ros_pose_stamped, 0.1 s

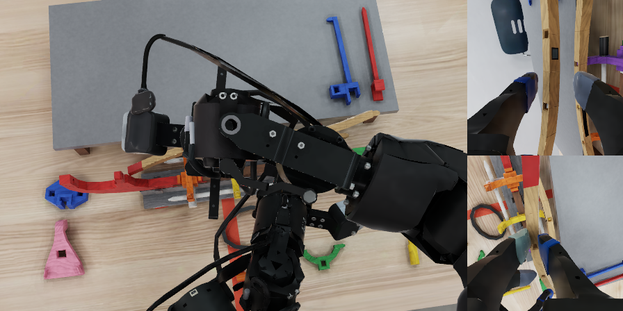R 319 18 186, 24 8 -97, 96 -18 22, 9. L 311 -83 151, 84 -28 -46, -44 15 -89, 33. Camera 130 14 824, 26 -3 -97, -12 -99 0
right_pose: {position: {x: 0.3190, y: 0.0181, z: 0.1862}, orientation: {x: 0.759, y: 0.639, z: 0.118, w: 0.047}}
right_gripper: {position: 0.0095}
left_pose: {position: {x: 0.3111, y: -0.0830, z: 0.1515}, orientation: {x: -0.500, y: 0.694, z: -0.419, w: 0.305}}
left_gripper: {position: 0.0331}

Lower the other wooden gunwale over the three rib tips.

right_pose: {position: {x: 0.3190, y: 0.0181, z: 0.1862}, orientation: {x: 0.758, y: 0.640, z: 0.118, w: 0.046}}
right_gripper: {position: 0.0000}
left_pose: {position: {x: 0.3193, y: -0.0848, z: 0.1494}, orientation: {x: -0.500, y: 0.691, z: -0.423, w: 0.306}}
left_gripper: {position: 0.0311}
